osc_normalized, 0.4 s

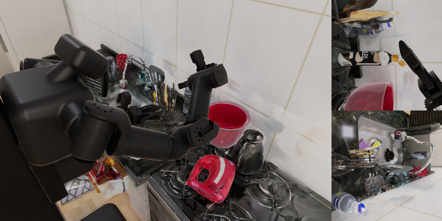R 570 66 273, 5 81 -58, 100 -6 -1, 17. L 430 56 185, 97 -19 -16, -19 -98 0, 31. Camera -117 -669 890, 49 62 -61, 78 -63 -1

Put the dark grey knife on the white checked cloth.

[0.009, 0.048, -0.024, 0.006, 0.005, 0.016, 0.67, -0.002, -0.002, -0.001, 0.000, -0.004, 0.001, 0.35]
